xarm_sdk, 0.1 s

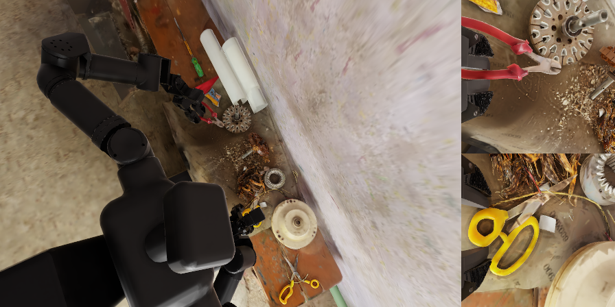R 199 -71 14, 36 2 -93, 5 -100 0, 52. L 198 415 88, 22 -40 -89, -80 -59 7, 13. Camera 164 18 1130, 8 17 -98, 90 -43 0
right.set_servo_cartesian([199.4, -70.6, 14.4, -179.8, -21.0, 2.5])
right.set_gripper_position(532)
left.set_servo_cartesian([197.8, 415.2, 87.7, 175.5, -26.8, -51.5])
left.set_gripper_position(132)

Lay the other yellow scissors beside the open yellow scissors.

right.set_servo_cartesian([199.1, -72.5, 12.1, -179.9, -20.5, 2.7])
right.set_gripper_position(113)
left.set_servo_cartesian([199.9, 450.2, 91.9, 175.9, -27.1, -35.9])
left.set_gripper_position(0)
